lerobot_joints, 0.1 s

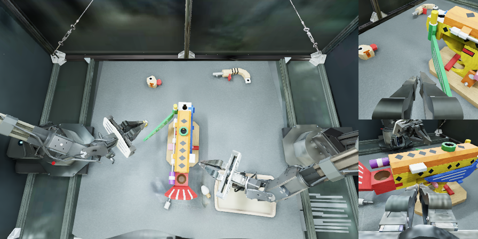R joints 31 7 45 -103 52 -41, -63 -43 128, 38 84 -37, 91 -41 2, 0. L joints -17 -17 66 91 45 49, 73 166 120, 54 -66 -53, -77 -64 1, 0. Camera -146 29 828, 32 1 -95, 1 -100 0
{"right_j1.pos": 30.5, "right_j2.pos": 7.0, "right_j3.pos": 44.9, "right_j4.pos": -102.9, "right_j5.pos": 52.1, "right_j6.pos": -40.8, "right_grip.pos": 0, "left_j1.pos": -17.4, "left_j2.pos": -16.6, "left_j3.pos": 66.4, "left_j4.pos": 91.2, "left_j5.pos": 45.0, "left_j6.pos": 48.7, "left_grip.pos": 0}

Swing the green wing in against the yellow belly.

{"right_j1.pos": 30.5, "right_j2.pos": 7.0, "right_j3.pos": 44.9, "right_j4.pos": -102.9, "right_j5.pos": 52.1, "right_j6.pos": -40.8, "right_grip.pos": 0, "left_j1.pos": -17.2, "left_j2.pos": -16.4, "left_j3.pos": 66.5, "left_j4.pos": 90.9, "left_j5.pos": 44.9, "left_j6.pos": 48.6, "left_grip.pos": 0}
